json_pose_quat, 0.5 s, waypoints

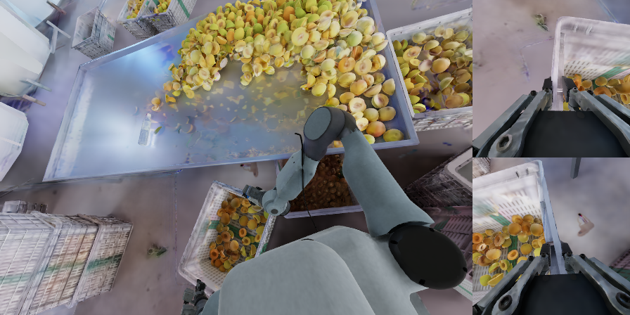R 358 176 242, 42 46 -78, 65 -76 -9, 16. L 50 608 243, 45 49 -75, 79 -61 8, 16. Camera 129 -65 1234, 41 21 -89, -34 -87 -36
{"right": {"position": [0.358, 0.176, 0.242], "rotation": [0.156, -0.890, -0.313, -0.293], "gripper": 0.016}, "left": {"position": [0.050, 0.608, 0.243], "rotation": [0.123, -0.834, -0.422, -0.333], "gripper": 0.016}}

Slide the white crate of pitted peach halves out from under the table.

{"right": {"position": [0.354, 0.178, 0.241], "rotation": [0.168, -0.886, -0.316, -0.293], "gripper": 0.032}, "left": {"position": [0.044, 0.613, 0.239], "rotation": [0.127, -0.834, -0.424, -0.330], "gripper": 0.032}}
